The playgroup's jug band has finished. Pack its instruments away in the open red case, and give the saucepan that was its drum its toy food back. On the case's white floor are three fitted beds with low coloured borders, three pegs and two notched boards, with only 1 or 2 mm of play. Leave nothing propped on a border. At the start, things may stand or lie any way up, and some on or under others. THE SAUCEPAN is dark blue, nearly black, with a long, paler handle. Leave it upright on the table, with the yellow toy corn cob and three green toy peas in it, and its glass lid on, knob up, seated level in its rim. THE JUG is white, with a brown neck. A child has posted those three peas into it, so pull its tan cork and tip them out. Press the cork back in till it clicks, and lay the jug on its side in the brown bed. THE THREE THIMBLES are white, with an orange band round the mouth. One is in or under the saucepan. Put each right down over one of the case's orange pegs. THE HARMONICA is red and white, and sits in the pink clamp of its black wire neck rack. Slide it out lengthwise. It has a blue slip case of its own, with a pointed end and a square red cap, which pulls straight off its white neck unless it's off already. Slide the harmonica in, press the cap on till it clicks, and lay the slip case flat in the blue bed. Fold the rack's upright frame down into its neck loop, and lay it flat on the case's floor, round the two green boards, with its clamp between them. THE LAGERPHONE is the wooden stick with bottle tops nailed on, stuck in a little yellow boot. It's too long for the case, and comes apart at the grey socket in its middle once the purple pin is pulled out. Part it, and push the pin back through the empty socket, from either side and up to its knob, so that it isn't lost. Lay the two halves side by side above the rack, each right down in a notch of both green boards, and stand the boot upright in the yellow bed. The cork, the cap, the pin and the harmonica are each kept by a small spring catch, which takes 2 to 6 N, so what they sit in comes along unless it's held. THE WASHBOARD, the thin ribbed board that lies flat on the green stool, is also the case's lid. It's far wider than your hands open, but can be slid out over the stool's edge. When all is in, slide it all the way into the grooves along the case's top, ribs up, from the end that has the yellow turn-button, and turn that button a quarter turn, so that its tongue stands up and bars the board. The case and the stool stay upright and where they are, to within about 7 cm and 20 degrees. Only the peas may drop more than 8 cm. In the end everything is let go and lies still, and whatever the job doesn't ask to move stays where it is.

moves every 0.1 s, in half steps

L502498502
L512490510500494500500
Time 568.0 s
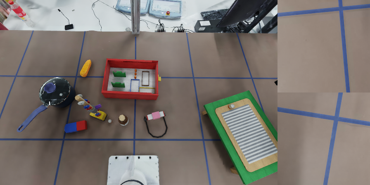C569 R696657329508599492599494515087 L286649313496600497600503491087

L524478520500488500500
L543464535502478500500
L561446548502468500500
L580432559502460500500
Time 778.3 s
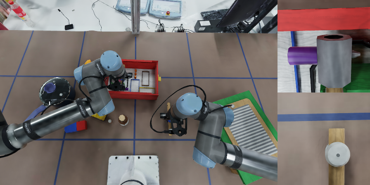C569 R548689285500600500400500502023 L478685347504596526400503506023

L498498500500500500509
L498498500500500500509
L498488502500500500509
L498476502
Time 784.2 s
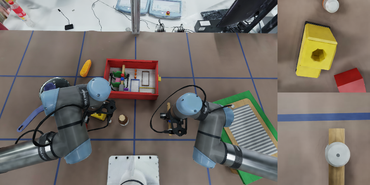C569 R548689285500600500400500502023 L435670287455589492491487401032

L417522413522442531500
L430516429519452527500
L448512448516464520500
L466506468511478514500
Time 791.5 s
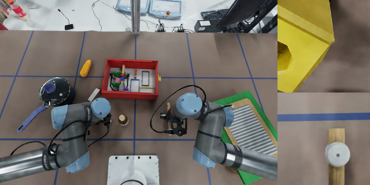C569 R548689285500600500400500502023 L422689274444582488521500402049

L478458502
L470460501
L470462501
L464468502
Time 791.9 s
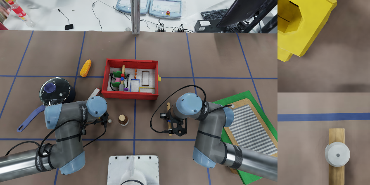C569 R548689285500600500400500502023 L420684274445582488521500402049

L460474501
L456478502
L454480502
L452482503
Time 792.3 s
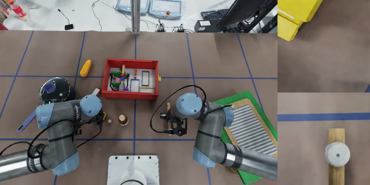C569 R548689285500600500400500502023 L415681274445582488521500402049

L451482501
L451484501
L460486501
L462488501
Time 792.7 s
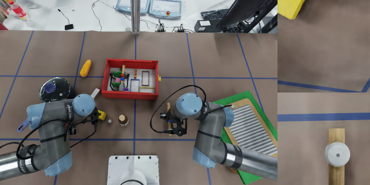C569 R548689285500600500400500502023 L410679274444582488521500402049

L466488502
L468490502
L470490501
L472490501
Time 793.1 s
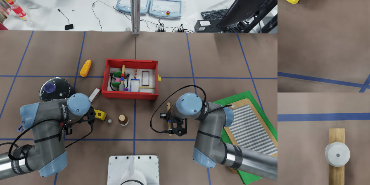C569 R548689285500600500400500502023 L406678274444582488521500402049

L474492501
L476492502
L478492502
L480494502
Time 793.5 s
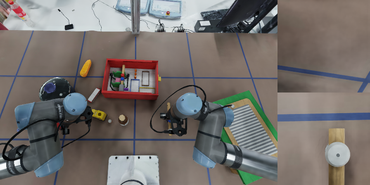C569 R548689285500600500400500502023 L403677274444582488521500402049

L482494501
L484494501
L484496501
L486496502
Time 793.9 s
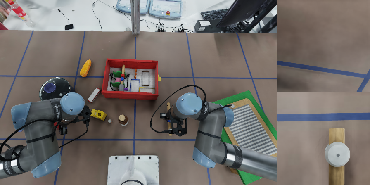C569 R548689285500600500400500502023 L401676274444582488521500402049

L486496502
L488496502
L490496502
L490498502
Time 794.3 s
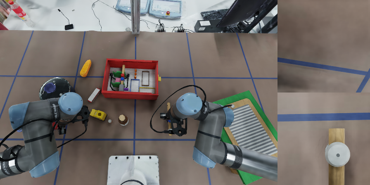C569 R548689285500600500400500502023 L400676274444582488521500402049

L490498502
L490498500
L490498500
L490496500
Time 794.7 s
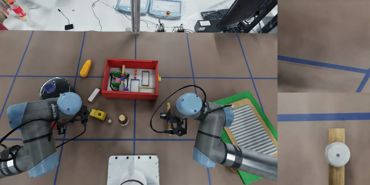C569 R548689285500600500400500502023 L399675274444582488521500402049

L490496502
L490496502
L490498502
L492498501
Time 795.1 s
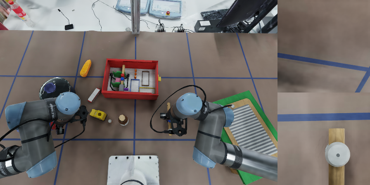C569 R548689285500600500400500502023 L398675274444582488521500402049

L494500501
L496500501
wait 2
R489486520
R460444572
R423380640500500498490
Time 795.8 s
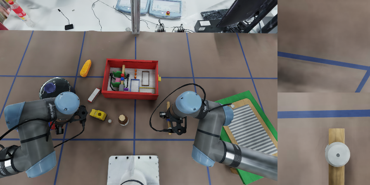C569 R546687288500600500400500502023 L398675275444582488521500402049

R394306704
R410326677
R434364632
R435330638
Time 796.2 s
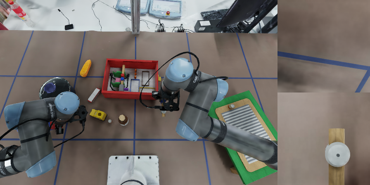C569 R536667309501600500400501502023 L398675275444582488521500402049

R435302639
R447330615
R457344599
R474394561
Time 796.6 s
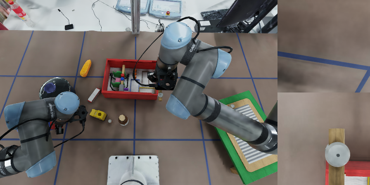C569 R530649322501600500400501502023 L398675275444582488521500402049

R484434537
R491464520
R496482511
R497490505
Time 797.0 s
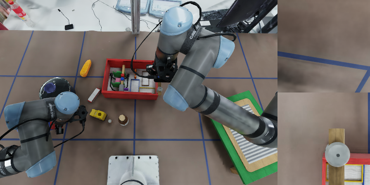C569 R528641326501600500400501502023 L398675275444582488521500402049

R498496502
hold
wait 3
R494504503
R476514514
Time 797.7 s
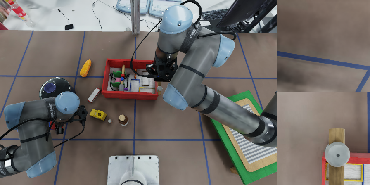C569 R527641327501600500400501502023 L398675275444582488521500402049

R450528529
R417546545
R385562559
R356578568500502500490
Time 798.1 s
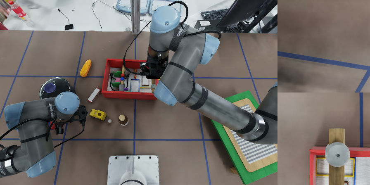C569 R519646332501600500400501502023 L397675275444582488521500402049

R332588573
R318594573
R309594569
R309592558
